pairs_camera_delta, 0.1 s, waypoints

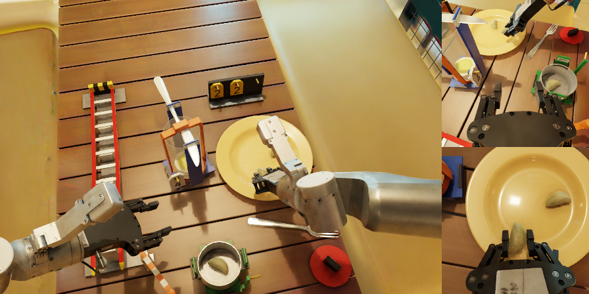R 95 61 829, -24 -11 96, 91 -36 19, 24. L -113 126 661, 76 -15 63, 49 76 -42, 45. Camera 809, 0 -50 -87

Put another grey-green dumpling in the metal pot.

R: position x=-33 y=+35 z=-48 rotation rx=-1.9 ry=-3.8 rz=-10.0 grip=-12 | L: position x=+0 y=+0 z=+0 rotation rx=+0.0 ry=+0.1 rz=+0.0 grip=+1
